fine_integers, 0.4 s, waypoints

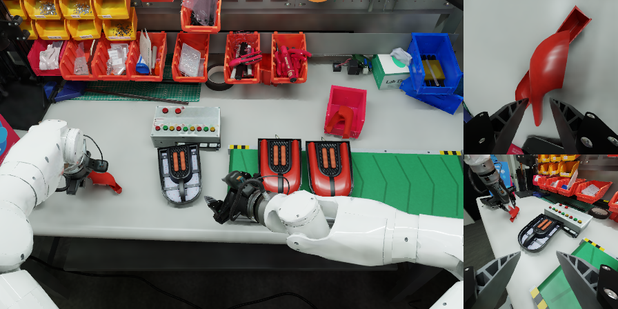R 465 44 107, 57 63 -53, 74 -67 0, 60. L 577 426 25, 30 18 -94, -95 10 -28, 34. Camera -9 -12 965, 56 2 -83, -2 -100 -4
46497,4436,10717,-22389,-9958,-12371,5993,57674,42568,2494,-18974,20505,-1056,3448

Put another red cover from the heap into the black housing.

46484,4437,10717,-22354,-9988,-12356,5988,57752,42496,2520,-18932,20528,-1072,452
